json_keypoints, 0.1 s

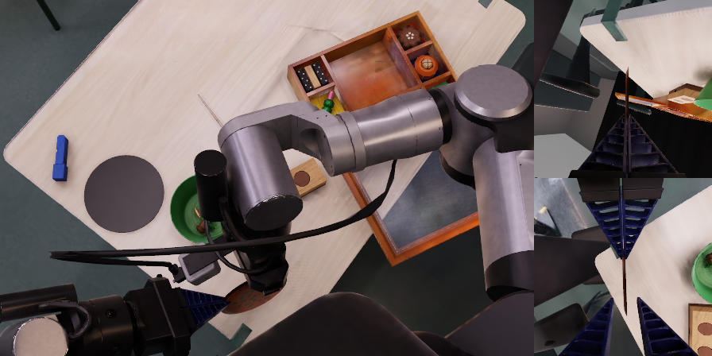R 244 -65 138, -25 25 -93, 95 -11 -29, 31. L 241 -4 107, -26 -80 -54, 95 -11 -29, 4. Camera 136 -16 1105, 23 -14 -96, -54 -84 0
{"right": {"points": [274.1, -95.4, 250.1, 219.6, -62.3, 145.3, 268.0, -68.0, 130.6]}, "left": {"points": [272.4, 91.8, 172.1, 252.5, -5.6, 103.8, 230.0, -3.0, 110.7]}}

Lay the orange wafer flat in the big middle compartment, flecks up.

{"right": {"points": [273.0, -93.6, 243.5, 218.5, -60.5, 138.8, 266.4, -66.1, 124.2]}, "left": {"points": [272.7, 91.8, 172.2, 250.9, -5.4, 104.4, 231.9, -3.1, 110.3]}}
